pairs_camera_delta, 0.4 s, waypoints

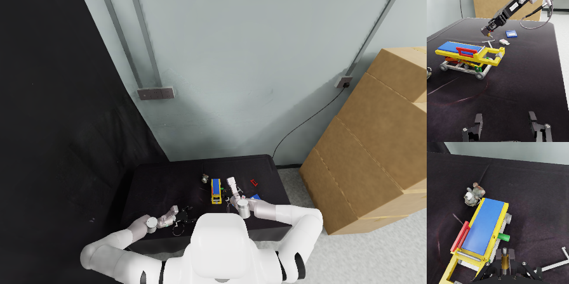R 84 341 1148, -33 -11 94, 93 -23 30, 11. L -139 473 1092, 87 -5 48, 39 67 -63, 70. Camera 1181, -3 -67 -74

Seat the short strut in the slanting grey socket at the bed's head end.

R: position x=-33 y=+8 z=-22 rotation rx=+7.4 ry=-1.1 rz=+6.6 grip=-11 | L: position x=+0 y=+0 z=+0 rotation rx=+0.0 ry=+0.0 rz=-0.1 grip=+1
